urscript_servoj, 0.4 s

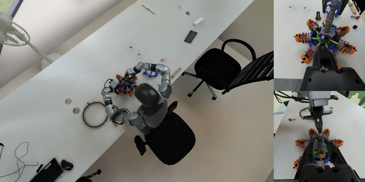R joints -68 -58 56 11 53 9 51, 324 -41 149, 15 86 -50, 98 -18 -1, 27. L joints -70 44 -53 31 -33 12 -64, 337 34 99, 3 -79 -61, -100 -4 1, 0. Camera -76 196 1235, 23 -20 -95, -68 -74 -1
servoj([-1.1843, -1.0060, 0.9714, 0.1932, 0.9217, 0.1559, 0.8874]) # right
rq_move(171) # right
servoj([-1.2158, 0.7642, -0.9229, 0.5397, -0.5830, 0.2118, -1.1225]) # left
rq_move(255) # left

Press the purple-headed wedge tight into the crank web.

servoj([-1.1866, -0.9813, 0.9783, 0.1994, 0.9128, 0.1593, 0.8702]) # right
rq_move(168) # right
servoj([-1.2165, 0.7460, -0.9254, 0.5409, -0.5781, 0.2162, -1.1068]) # left
